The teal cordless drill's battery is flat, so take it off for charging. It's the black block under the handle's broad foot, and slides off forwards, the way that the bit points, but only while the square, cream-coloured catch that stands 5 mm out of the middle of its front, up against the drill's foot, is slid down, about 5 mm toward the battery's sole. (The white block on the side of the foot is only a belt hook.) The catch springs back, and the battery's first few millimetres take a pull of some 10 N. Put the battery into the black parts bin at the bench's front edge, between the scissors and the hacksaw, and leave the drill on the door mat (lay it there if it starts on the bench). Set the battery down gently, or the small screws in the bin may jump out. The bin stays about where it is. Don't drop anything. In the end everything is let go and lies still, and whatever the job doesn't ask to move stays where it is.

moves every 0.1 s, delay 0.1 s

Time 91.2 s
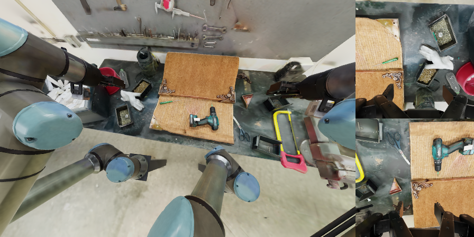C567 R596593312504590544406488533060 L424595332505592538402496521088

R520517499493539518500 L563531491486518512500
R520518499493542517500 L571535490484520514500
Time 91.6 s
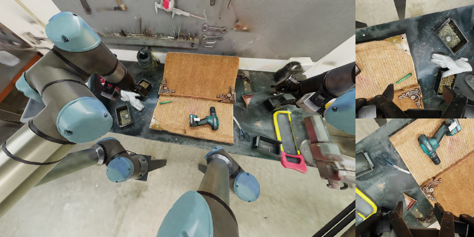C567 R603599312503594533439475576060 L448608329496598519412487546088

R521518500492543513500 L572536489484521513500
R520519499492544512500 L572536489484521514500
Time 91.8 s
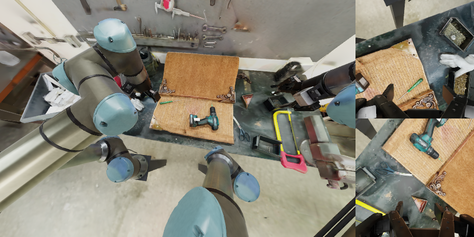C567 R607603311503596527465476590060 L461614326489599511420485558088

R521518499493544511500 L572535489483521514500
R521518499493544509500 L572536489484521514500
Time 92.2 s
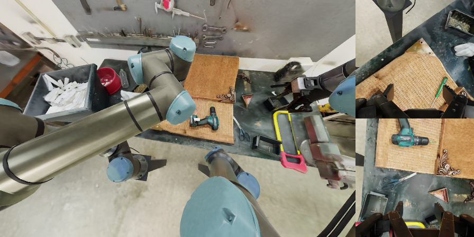C567 R615609311503599516522483596060 L487628322472596495442487580088

R519517499494542505500 L572535490483520514500
R516513500495535504500 L571536489484520513500
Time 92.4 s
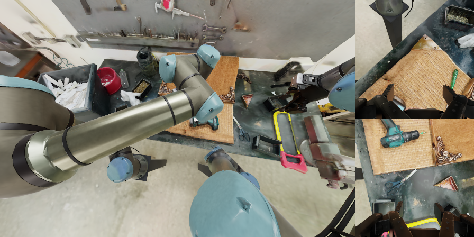C567 R618613310504599511548489587060 L500634320462592490453491588088

R513511500496530503500 L570536489483521513500
R509507500497519502500 L564534491486518512500
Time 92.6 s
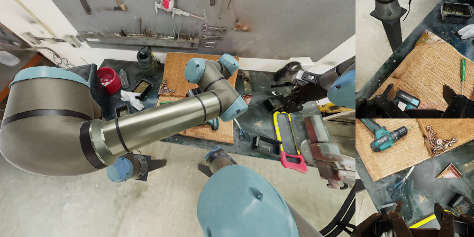C567 R621615310503600508564492576060 L513641318453587486466497594088

R506505500498513501500 L557533493488515510500
R503502500499505500500 L546533495493509506500
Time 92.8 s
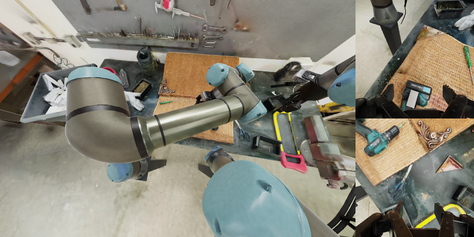C567 R622616310503600506571494570060 L524646317445582484476503597088

L540535495496506503500
L531532496
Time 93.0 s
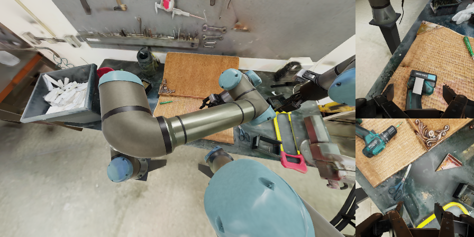C567 R622616310503600505573494569060 L531653316443580484480505598088

L527529497
L518520499
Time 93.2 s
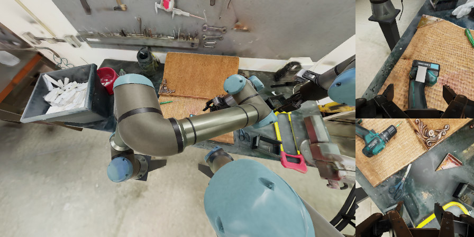C567 R622616310503600505573494569060 L536658315442580484481506598088

L513514499
L506506500
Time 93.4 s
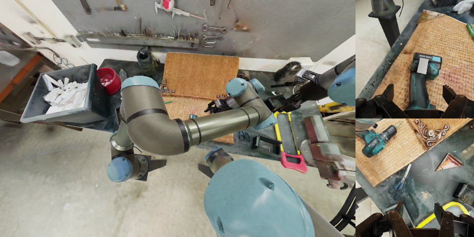C567 R622616310504600505573494568060 L539661315442580484481506598088

L503503500
hold
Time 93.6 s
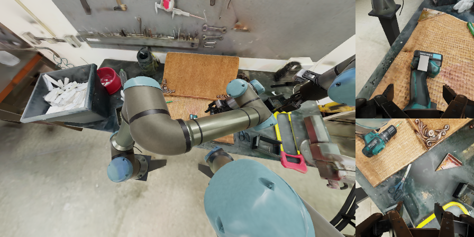C567 R622616310504600505573494568060 L539662315442580484481506598088

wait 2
L500506500
L500512500500499501500
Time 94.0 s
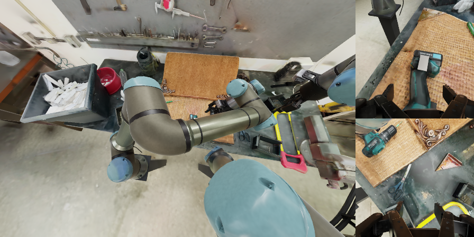C567 R622616310504600505573494568060 L540662315442580484481505598088

L497522500
L496528500499499502500
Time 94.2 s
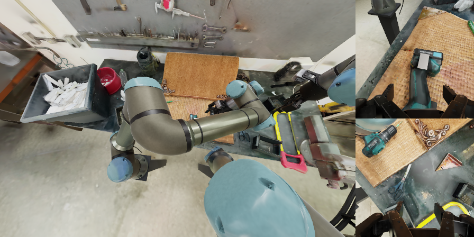C567 R622616310504600505573494568060 L539665315442580484480505598088

L495530500499500501486
L495528499499500501486
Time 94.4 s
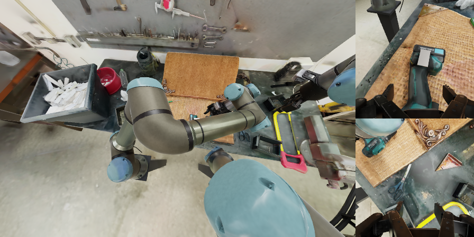C567 R622616310504600505573494568060 L539671315441579483480506598087

L495523499500500500487
L495518499
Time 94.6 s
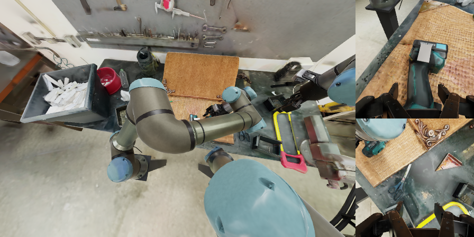C567 R622616310504600505573494568060 L538675315441579483480506598074

L496513499
L497511499
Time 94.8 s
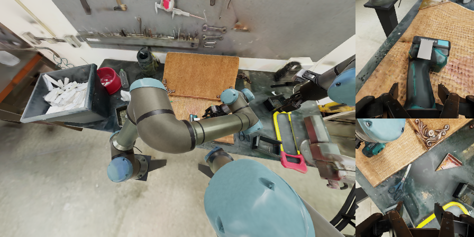C567 R622616310504600505573494568060 L537678314441579483480506598074

L498506500500500501460
L499503500500500501460
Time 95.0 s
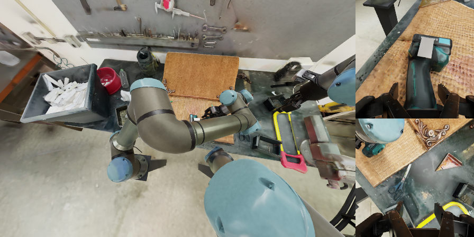C567 R622616310504600505573494568060 L537679314441579483480506598073

L499500500500500500460
L500500500500500500460
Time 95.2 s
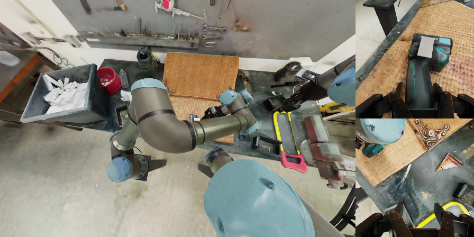C567 R622616310504600505573494568060 L537679314441579483480506598052

L500500500500500500460
L500500500500500500460
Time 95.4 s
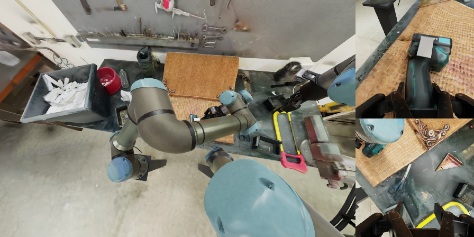C567 R622616310504600505573494568060 L537679314441579483480506598052

L500500500500500500460
hold
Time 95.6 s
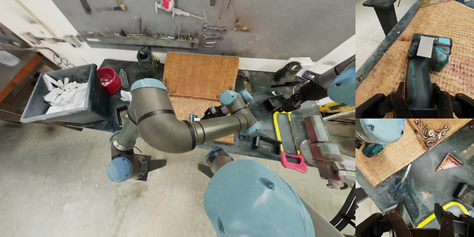C567 R622616310504600505573494568060 L537679314441579483480506598052

L500493500
L500486500
L500475501500496500490
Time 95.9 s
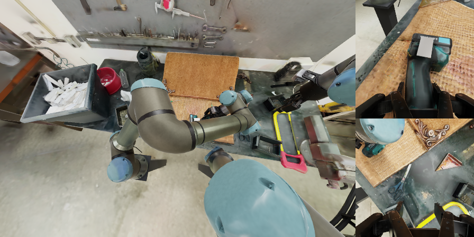C567 R622616310504600505573494568060 L536678314440578483480506598052

L501468502500493500490
L501476504500478500490
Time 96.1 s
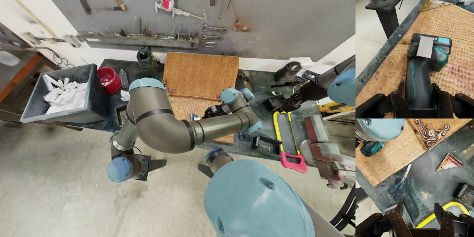C567 R622616310504600505573494568060 L536673314441578480476506597052

L501488505500465501490
L500497508500452502490
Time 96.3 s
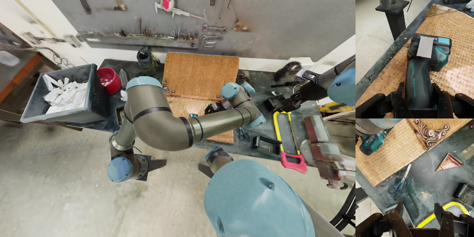C567 R622616310504600505573494568060 L537670315446579469457506590052

L500499508499448503490
R494503500500502500500 L501498510500446502490
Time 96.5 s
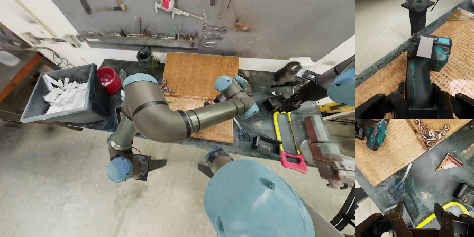C567 R622616310504600505573494568060 L537670317458577453430505571052

R487506500500504500500 L501498509500445502490
R470514499499511500500 L502496510500446502490
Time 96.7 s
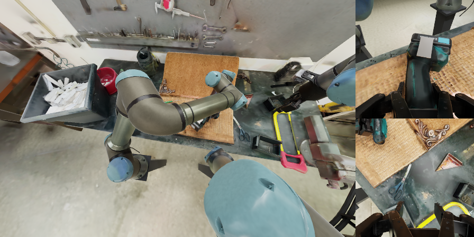C567 R620617310503600505574494567060 L537670318475577441410504543052

R458519499499515500500 L501497510499445502490
R444526498499520499500 L501497511500446502490
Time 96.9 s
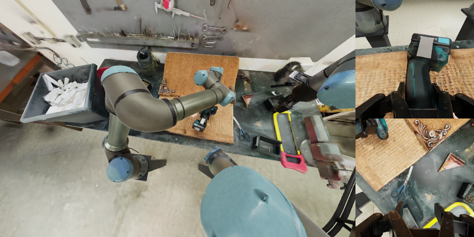C567 R611622310504600503582495557060 L537670320502577436400502500052

R440528498500521499500 L501497511500446502490
R436530497500523499500 L502496511500446502490
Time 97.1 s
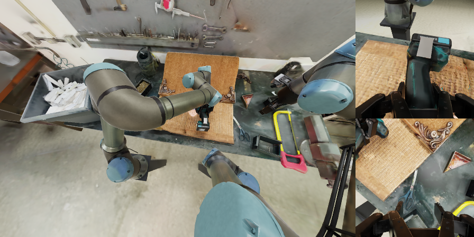C567 R602626310505600503587494549060 L538670322517577438403501475052

R437529498500523499500 L501496512499445502490
R436529498499523499500 L501496512499445502490
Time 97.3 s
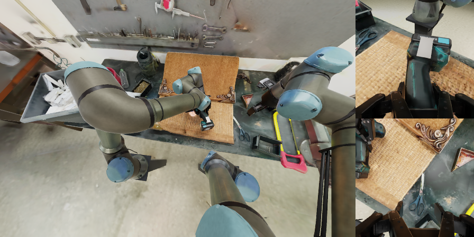C567 R590632310506600502593494535060 L538670324536577448418500443052

R437530498500522499500 L501497513500446502490
R437530497500522499500 L501497512500451502490
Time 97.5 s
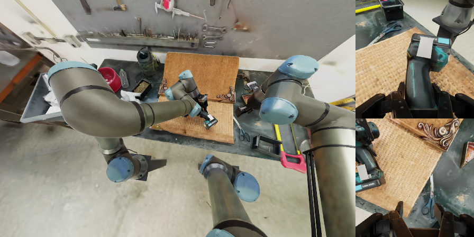C567 R579637310506600501598494521060 L538670326551578463443498418052

R439530498500522499500 L501497511500455501490
R449529499499518499500 L501503508500467500490
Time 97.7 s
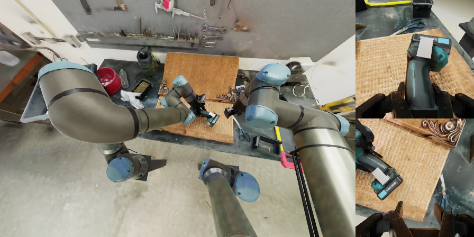C567 R567643309507600500599493507060 L538670328558578479469498405052

R459529500500513499500 L500508506500475500490
R473531502500507499500 L501517503500488500490
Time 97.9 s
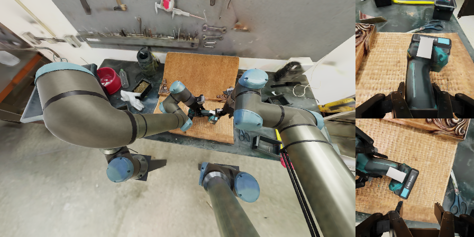C567 R559648309508600499600492498060 L538671330561579490486498401052

R480533504500503500500 L500523501500495500490
R489531503 L501520500
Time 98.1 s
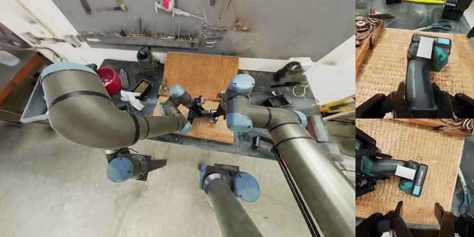C567 R555654310508600499600492495060 L538676330561579492491498400052

R493527502 L501513500
R498520501 L501505500
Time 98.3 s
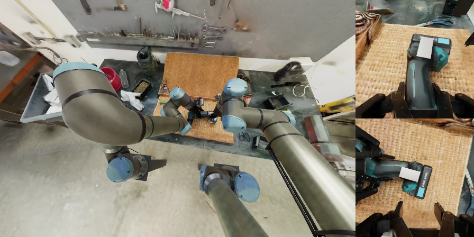C567 R554659310508600498600492495060 L538678330561579492490498400052

R500516501
R500508500
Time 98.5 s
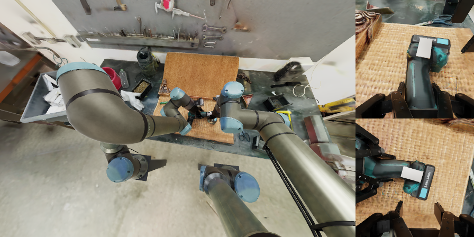C567 R553663311508600498600492495060 L538679330561579492490498400052

R500503500
hold
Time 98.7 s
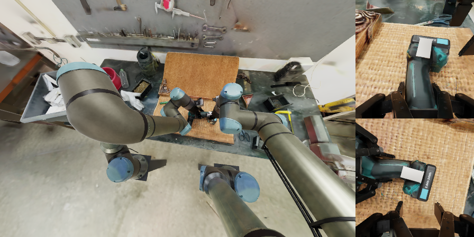C567 R553664311508600498600492495060 L538679330561579492490498400052

hold
R501503500
R502507500
R503511501
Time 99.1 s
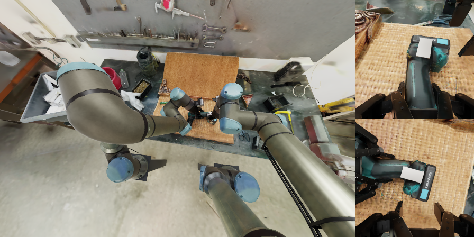C567 R554664311508600498600492495060 L538679330561579492490498401052

R504512502499499499500
R504513502
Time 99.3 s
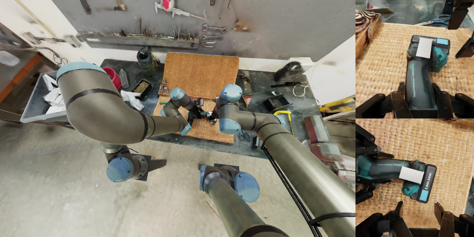C567 R554667311508600498600492496060 L538679330561579492490498401052

R504513501
R502513501
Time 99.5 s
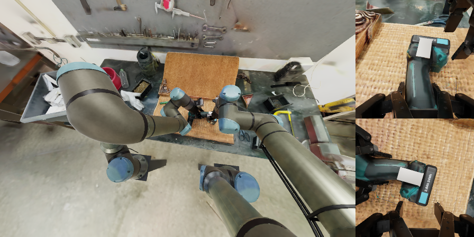C567 R555669311509600498600491496060 L538679330561579492490498401052

R502514501
R502514501
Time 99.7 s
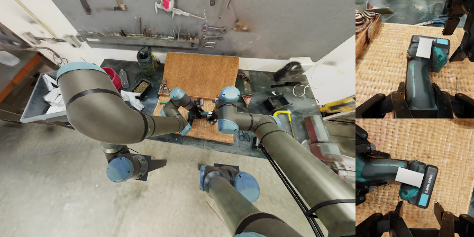C567 R555671311509600498600491496060 L538679330561579492490498401052

R502513500
R502510500
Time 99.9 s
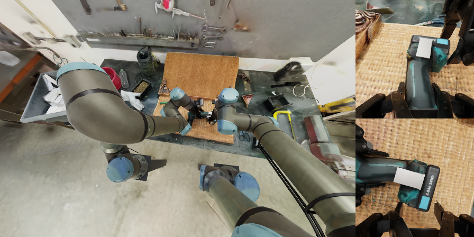C567 R555674311509600498600491496060 L538679330561579492490498401052

R502508500
R501505500500500500460
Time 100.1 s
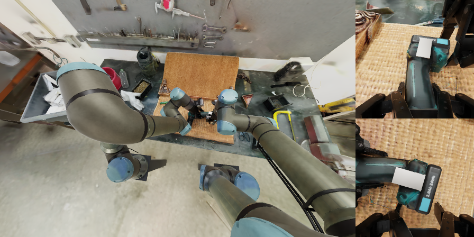C567 R556675311509600498600491496060 L538679330561579492490498401052

R501502500500500500460
R500501500500500500460
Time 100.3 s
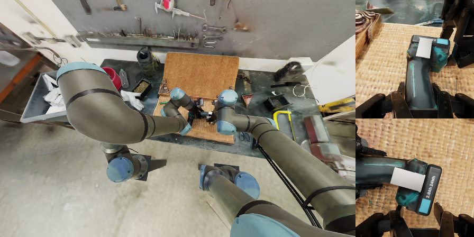C567 R556676311508600498600492496042 L538679330562578492490498401052

R501500500500500500460
R501500500500500500460
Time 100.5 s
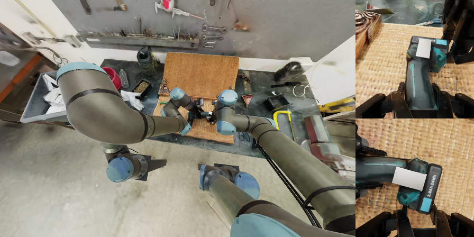C567 R556676311508600498600492496041 L538679330562578492490498401052

R501500500500500500460
hold
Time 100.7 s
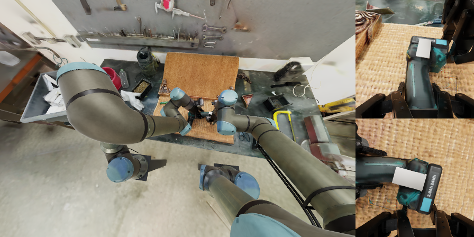C567 R556676311508600498600492496041 L538679330562578492490498401052

hold
R500500498
R499500495
R497500487
R495500481
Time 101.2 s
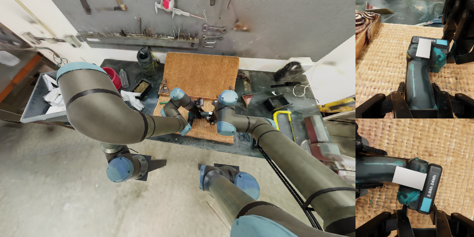C567 R555676310508600498600492496041 L538679330562578492490498401052

R493499473
R492499470
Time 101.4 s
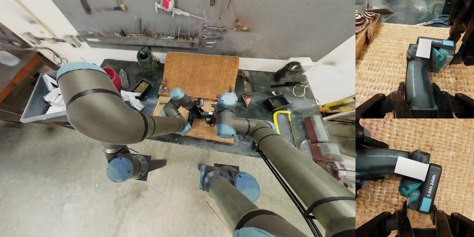C567 R554676306508600498600492496040 L538679330562578492490498401052

R491499468
R490499468
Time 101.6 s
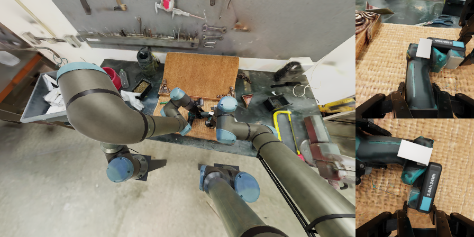C567 R553676300508600498600492496039 L538679330562578492490498401052

R492500474
R494500480
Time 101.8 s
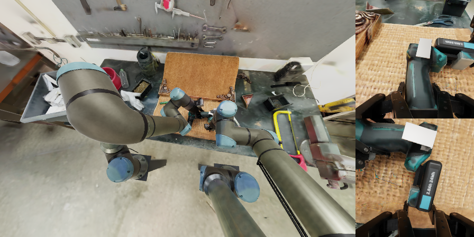C567 R551675294508600498600491496038 L538679330562578492490498401052

R497501490
R498501494
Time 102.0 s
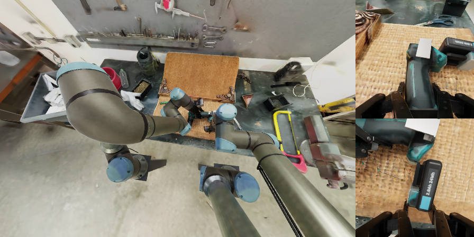C567 R550675292508600498600492496030 L538679330562578492490498401052

R500500500500500500470
R500500500500500500479
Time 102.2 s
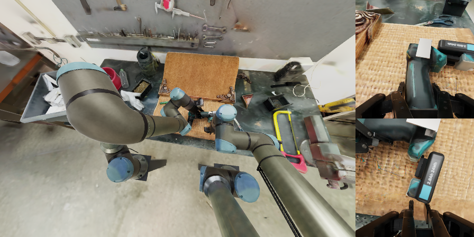C567 R550676292508600497600492496010 L538679330561579492490498401052

R500500500500500500491
hold
